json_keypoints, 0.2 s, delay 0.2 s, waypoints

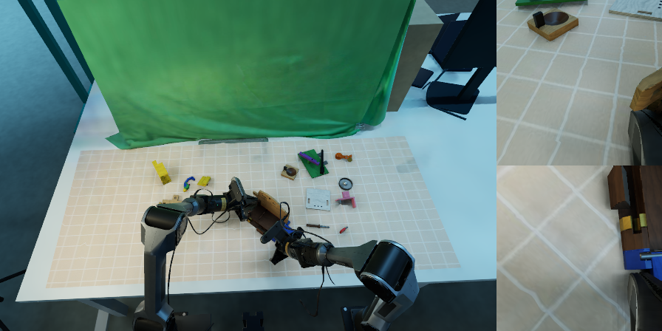R 250 -61 15, 44 24 -87, 69 -71 15, 0. L 408 19 25, 29 -83 -47, -95 -30 -5, 0. Camera -112 33 1027, 56 0 -83, -2 -100 -2
{"right": {"points": [197.5, -89.8, 118.9, 242.9, -54.3, 13.1, 256.7, -68.5, 16.2]}, "left": {"points": [373.5, 119.4, 80.8, 399.0, 16.3, 24.0, 418.0, 22.4, 25.1]}}

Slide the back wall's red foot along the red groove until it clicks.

{"right": {"points": [197.8, -89.2, 119.7, 243.0, -54.1, 13.7, 256.8, -68.2, 16.9]}, "left": {"points": [371.7, 116.4, 79.7, 395.8, 12.7, 23.5, 414.9, 18.6, 24.4]}}
